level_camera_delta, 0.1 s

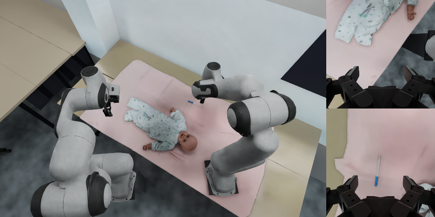R 252 1097 648, 0 100 2, -29 2 -96, 85. L -312 932 482, 1 100 -1, 6 -1 -100, 85. Camera 1244, -2 89 46, 100 2 0

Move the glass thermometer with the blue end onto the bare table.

R476569520498512501500
